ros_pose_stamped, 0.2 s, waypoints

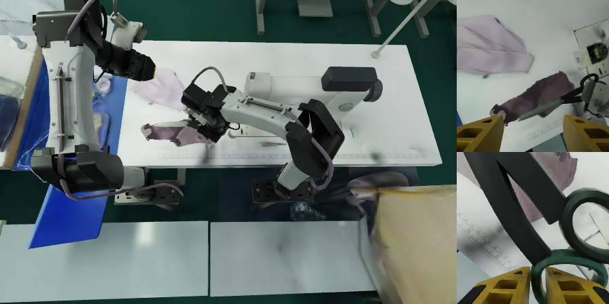R 187 2 89, 12 3 -99, 78 -62 8, 10. L 282 194 288, 34 -34 -88, -35 -91 21, 44. Camera -129 -1 840, 31 -5 -95, -2 -100 5
right_pose: {position: {x: 0.1870, y: 0.0023, z: 0.0890}, orientation: {x: 0.896, y: 0.439, z: 0.062, w: 0.012}}
right_gripper: {position: 0.0097}
left_pose: {position: {x: 0.2818, y: 0.1943, z: 0.2877}, orientation: {x: 0.957, y: -0.151, z: 0.203, w: 0.144}}
left_gripper: {position: 0.0438}

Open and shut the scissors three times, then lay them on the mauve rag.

right_pose: {position: {x: 0.1753, y: -0.0040, z: 0.0613}, orientation: {x: 0.910, y: 0.415, z: 0.016, w: -0.001}}
right_gripper: {position: 0.0000}
left_pose: {position: {x: 0.2788, y: 0.2078, z: 0.2960}, orientation: {x: 0.961, y: -0.127, z: 0.217, w: 0.114}}
left_gripper: {position: 0.0449}
